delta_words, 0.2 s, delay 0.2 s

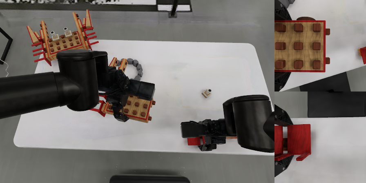R 269 715 87, -1 100 0, -1 0 100, 66. L -26 621 194, 25 97 -7, -27 0 -96, 95. Camera 740, 0 92 39, 100 0 0

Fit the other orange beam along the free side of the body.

R right 12 up 50 away 6 tipaway 5 ccw 13 tipleft 7 close 41 L right 0 tipaway 0 close 41
